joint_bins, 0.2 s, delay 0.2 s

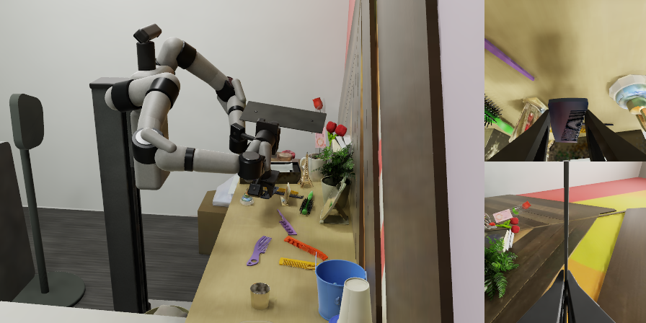R joints -14 64 -8 -98 -16 -76 4, 428 -197 396, 22 95 22, 8 -24 97, 2. L joints -52 16 -89 -95 -40 66 -79, 393 41 62, 10 32 -94, -96 29 0, 34. Camera 497 -1751 841, -10 93 -34, 99 11 0

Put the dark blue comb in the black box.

128 128 128 128 128 128 128 0 116 157 122 105 128 100 140 83
